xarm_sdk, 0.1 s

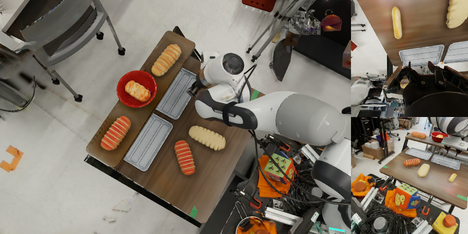R 732 -106 132, 34 -3 -94, 8 100 0, 61. Camera 524 336 1204, 17 -25 -95, -82 -57 0
arm.set_servo_cartesian([731.9, -105.8, 132.0, -179.8, 20.1, 175.4])
arm.set_gripper_position(588)

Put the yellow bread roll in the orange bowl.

arm.set_servo_cartesian([687.7, -126.8, 113.9, -180.6, 19.5, 174.3])
arm.set_gripper_position(582)
